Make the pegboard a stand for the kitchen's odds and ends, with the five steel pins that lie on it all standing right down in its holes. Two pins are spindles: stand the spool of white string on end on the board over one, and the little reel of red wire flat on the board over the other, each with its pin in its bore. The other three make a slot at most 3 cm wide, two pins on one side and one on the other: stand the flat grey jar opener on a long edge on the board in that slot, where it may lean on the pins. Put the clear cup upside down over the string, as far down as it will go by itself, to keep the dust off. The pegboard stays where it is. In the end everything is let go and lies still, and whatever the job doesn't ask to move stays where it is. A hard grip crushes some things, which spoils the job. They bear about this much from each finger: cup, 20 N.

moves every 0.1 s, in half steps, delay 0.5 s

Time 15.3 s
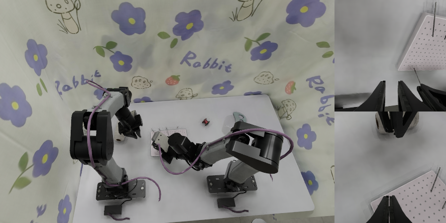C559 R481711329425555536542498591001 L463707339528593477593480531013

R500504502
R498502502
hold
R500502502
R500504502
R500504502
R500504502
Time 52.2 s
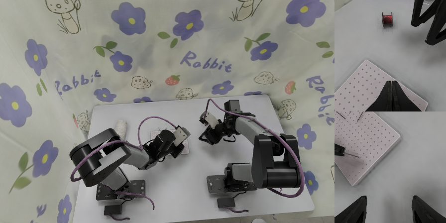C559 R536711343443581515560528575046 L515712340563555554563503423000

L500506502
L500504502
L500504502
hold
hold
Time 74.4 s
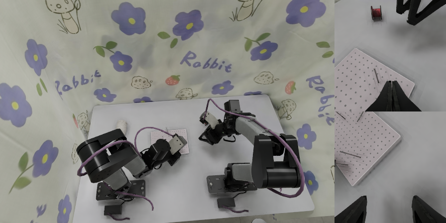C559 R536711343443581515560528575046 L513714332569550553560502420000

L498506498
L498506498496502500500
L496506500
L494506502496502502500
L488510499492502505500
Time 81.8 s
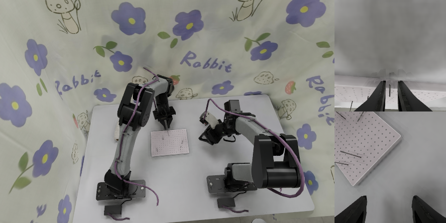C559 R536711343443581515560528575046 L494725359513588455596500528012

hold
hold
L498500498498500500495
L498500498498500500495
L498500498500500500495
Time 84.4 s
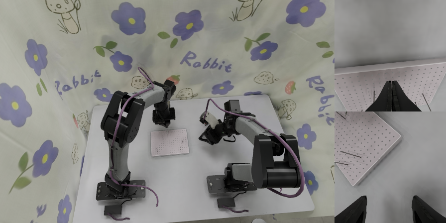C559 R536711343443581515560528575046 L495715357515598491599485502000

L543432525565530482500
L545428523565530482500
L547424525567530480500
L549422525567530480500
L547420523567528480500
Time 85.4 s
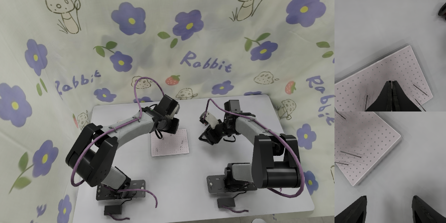C559 R536711343443581515560528575046 L502703351533587536589483458000

L547458523558518474500
L545460523558516472500
L543466521554516473500
L541470521550514475500
L539458524541510479500
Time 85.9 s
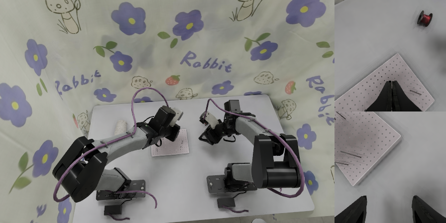C559 R536711343443581515560528575046 L506703349545574550581490442000

L535454522535508480500
L533450522533506480500
L527464516527506484500
L523468513523506487500
L523464515521504487500
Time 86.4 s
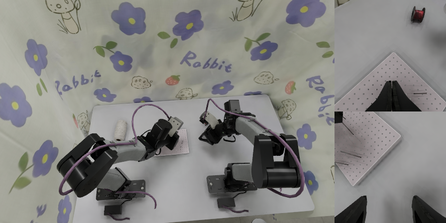C559 R536711343443581515560528575046 L507711346552564556575496434000

L523462513519504489500
L519470509517504491500
L518472507514504493500
L516478507512504493500
L514480505510504493500
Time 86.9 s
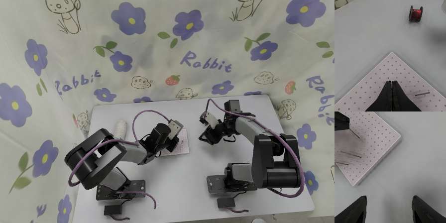C559 R536711343443581515560528575046 L508712347555560559574498433000

L514480505510504495500
L514480505510504495500
L514480505510504495500
L514480505510504495500
L514480505510504495500
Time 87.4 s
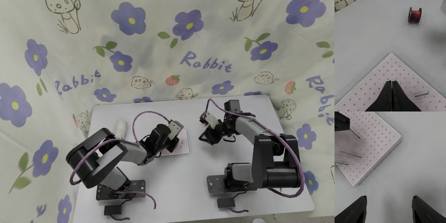C559 R536711343443581515560528575046 L508713346555559559574499433000

L514480505510504495500
L514480505508502495500
L512480507508502495500
L509482509506500494500
L505484508506500496500
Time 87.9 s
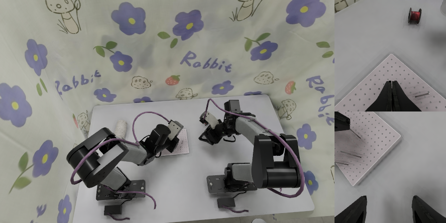C559 R536711343443581515560528575046 L508713346555558559574499432000

L503488508
L504490506
L502492504
L502494504
L502494504
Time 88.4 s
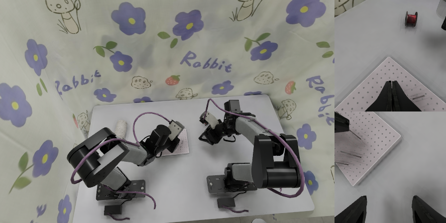C559 R536711343443581515560528575046 L509711346557556560572500431000

L502494504
L502494504
L502494504
L502494504
L502494502
L502496500
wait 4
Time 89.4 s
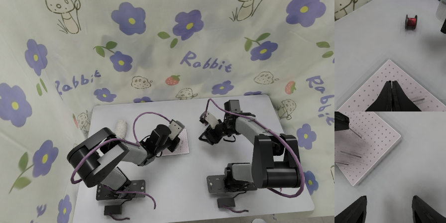C559 R536711343443581515560528575046 L509711347557555561572501431000

L500504500500500500490
L500506500
L500508500
L500510500
L498514500
L496516498
L498516498
L498514496
L496514496
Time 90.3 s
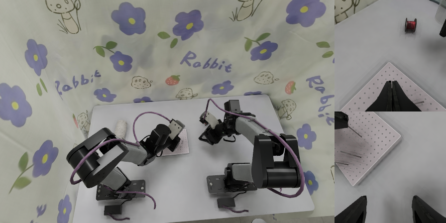C559 R536711343443581515560528575046 L510710347558554561572500431000

L496512496
L494514496
L494514494
L494512494
L496508494
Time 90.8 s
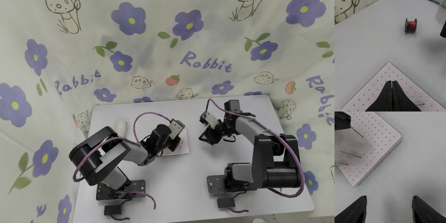C559 R536711343443581515560528575046 L510710348558553561572500431000

L496506496
L498504498
L498504498
hold
hold
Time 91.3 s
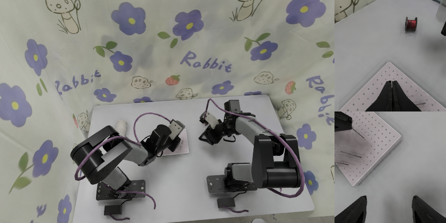C559 R536711343443581515560528575046 L510711347558554561572501431000

hold
hold
hold
L498500500502502502500
hold
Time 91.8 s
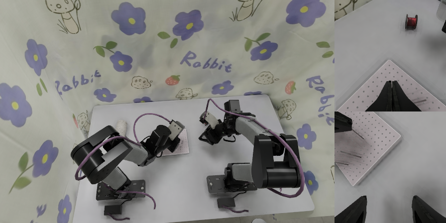C559 R536711343443581515560528575046 L509712347558554561572501431000

L498502498
hold
L500502500
L502502502
L502504502
L502502500
L500504500
L500506500
L500508500
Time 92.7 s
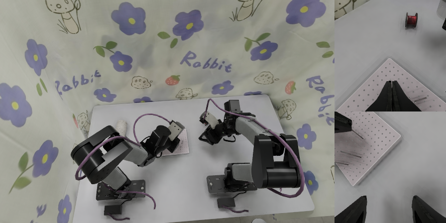C559 R536711343443581515560528575046 L509712347557555561572502431000

L500506500
L500504500
hold
hold
hold
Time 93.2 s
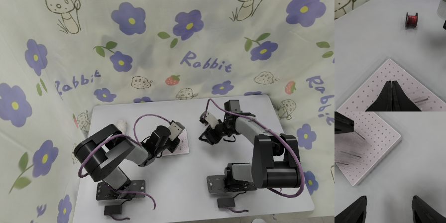C559 R536711343443581515560528575046 L509713347558555561572502431000

hold
R512506503491504485500 L502492502504500496500
R522510503482506473500 L506486506509500491500
R529506518474506460500 L506488504511500489500
R530502528473504454500 L504488504511500489500
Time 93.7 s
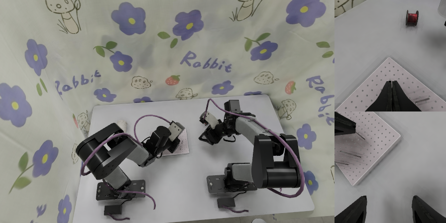C559 R536711343443581515560528575046 L509714347558555561572502431000

R532498532471504450500 L504488502509500489500
R532498528471504448500 L502488502509500489500
R535498524469504448500 L502496500504500492500
R535498522469504448500 L500500500502500494500
R537496520469502448500 L502500500500502496514
R535494518469502448500 L500502498498502498513
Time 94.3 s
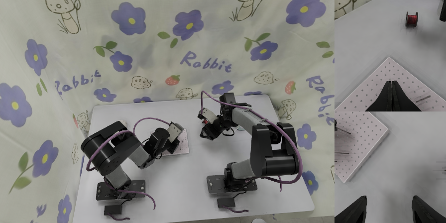C559 R539711348460591505566525571046 L509714347559550563572502431000

R535492518467502448500 L500502498498500498509
R535492516467502446500
R533494516469500448500 L500500500
R531496510469500448500 L500500502
R528502506471500450500 L498500502498502500500
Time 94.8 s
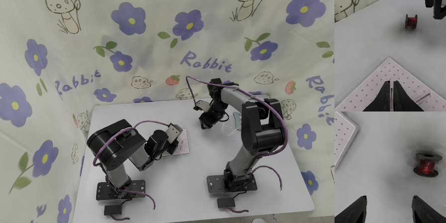C559 R542710357487599490572516567046 L509715346560548564572502431013

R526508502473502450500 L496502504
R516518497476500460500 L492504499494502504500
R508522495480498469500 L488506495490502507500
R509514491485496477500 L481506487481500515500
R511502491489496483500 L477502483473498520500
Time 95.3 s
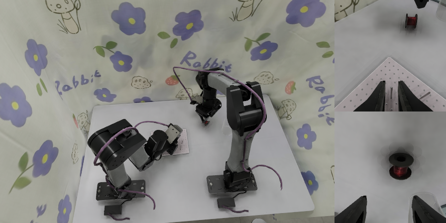C559 R544710365512596475576507565046 L508715347560548564572502431013

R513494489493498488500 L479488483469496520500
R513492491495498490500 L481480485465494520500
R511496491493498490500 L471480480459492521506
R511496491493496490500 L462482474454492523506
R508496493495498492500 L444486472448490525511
